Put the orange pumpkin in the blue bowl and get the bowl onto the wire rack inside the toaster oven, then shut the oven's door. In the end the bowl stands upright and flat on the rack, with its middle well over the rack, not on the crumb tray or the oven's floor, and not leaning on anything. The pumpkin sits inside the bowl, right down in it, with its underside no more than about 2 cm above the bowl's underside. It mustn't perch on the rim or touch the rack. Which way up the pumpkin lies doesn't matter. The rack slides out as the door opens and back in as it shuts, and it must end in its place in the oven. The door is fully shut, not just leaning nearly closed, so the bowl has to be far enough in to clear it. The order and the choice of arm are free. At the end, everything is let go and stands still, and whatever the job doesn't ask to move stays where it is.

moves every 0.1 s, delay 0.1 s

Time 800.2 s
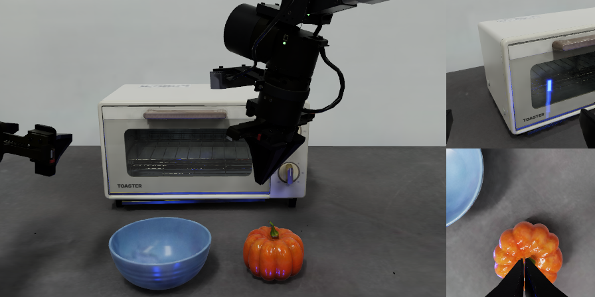C517 R511559391483597518568498573000 L437541401537508593592507463088

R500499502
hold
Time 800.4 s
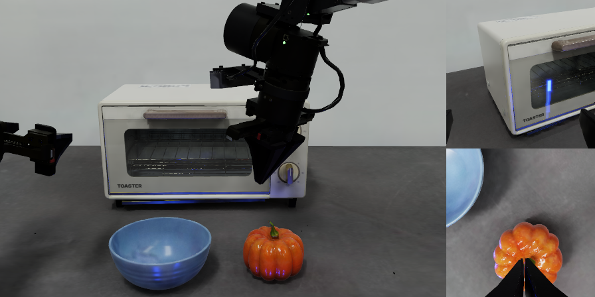C517 R511559392483597518568498573000 L437541401537508593592508462088

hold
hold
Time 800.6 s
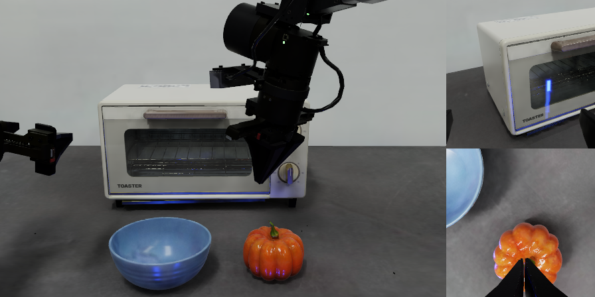C517 R511559392483597518568498573000 L438540401537508592592508462088

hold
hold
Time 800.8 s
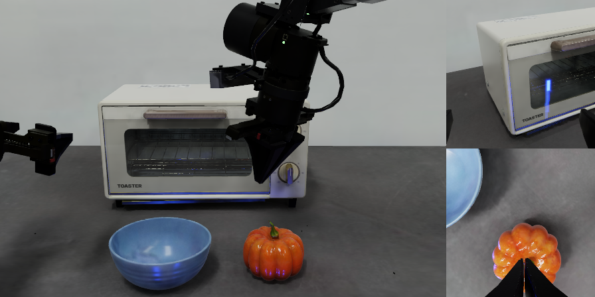C517 R511559392483597519568498573000 L438540401538508592592507462088

hold
R506504496500499499530
R512507492501497499530
R515509490501496499540
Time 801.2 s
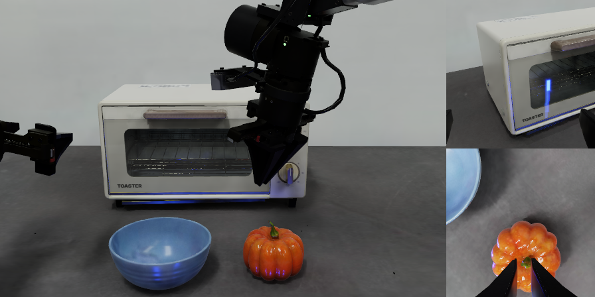C517 R513560391484597518568497574017 L438540401538508592592507462088

R513507491502495500533
R513508491501495500540
